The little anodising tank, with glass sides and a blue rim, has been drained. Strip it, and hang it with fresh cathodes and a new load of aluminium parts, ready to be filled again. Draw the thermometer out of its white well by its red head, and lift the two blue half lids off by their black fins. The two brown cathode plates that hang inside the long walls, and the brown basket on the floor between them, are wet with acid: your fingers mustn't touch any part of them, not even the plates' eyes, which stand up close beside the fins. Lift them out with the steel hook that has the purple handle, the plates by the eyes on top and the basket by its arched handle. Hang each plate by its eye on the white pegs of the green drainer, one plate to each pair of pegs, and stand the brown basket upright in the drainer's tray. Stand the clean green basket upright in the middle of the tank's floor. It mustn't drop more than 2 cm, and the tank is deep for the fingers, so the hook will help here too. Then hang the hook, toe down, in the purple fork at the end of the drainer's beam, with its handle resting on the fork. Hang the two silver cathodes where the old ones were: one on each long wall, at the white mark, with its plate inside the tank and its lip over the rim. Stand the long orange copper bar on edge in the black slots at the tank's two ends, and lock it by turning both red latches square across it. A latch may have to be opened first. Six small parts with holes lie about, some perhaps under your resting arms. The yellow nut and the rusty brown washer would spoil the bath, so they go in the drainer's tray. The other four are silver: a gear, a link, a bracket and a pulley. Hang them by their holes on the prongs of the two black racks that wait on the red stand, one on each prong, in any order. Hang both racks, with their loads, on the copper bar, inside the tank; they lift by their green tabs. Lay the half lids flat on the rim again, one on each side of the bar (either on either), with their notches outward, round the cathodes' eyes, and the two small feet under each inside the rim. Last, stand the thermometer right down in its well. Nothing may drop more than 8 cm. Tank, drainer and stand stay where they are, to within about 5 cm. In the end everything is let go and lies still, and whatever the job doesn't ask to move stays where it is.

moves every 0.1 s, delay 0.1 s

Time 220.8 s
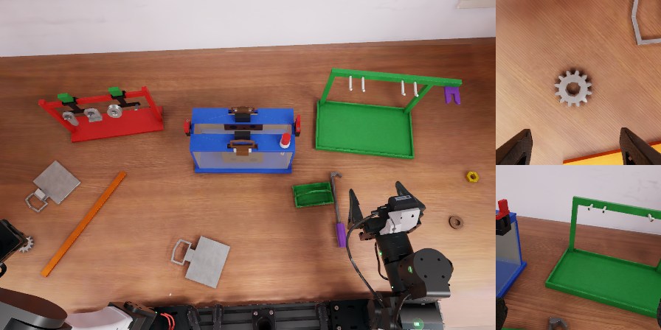C569 R566657304486513598598490516091 L371682274480596519567499574056

L496502501499499500500
L496502501
L497502500
L497502500
L497502500
L497502500
L497502500
L497502501
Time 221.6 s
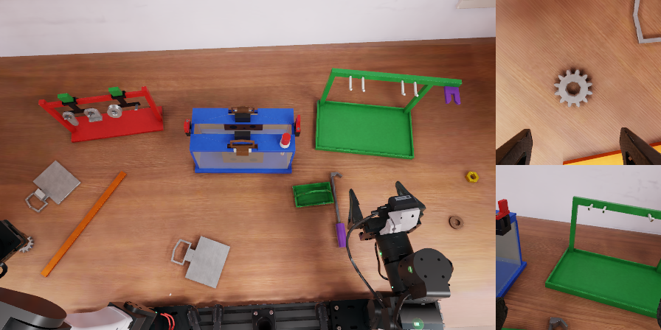C569 R566657304486513598598490516091 L370682274480596519567500574056

L497502501
L497501501
L497500501
L497499502
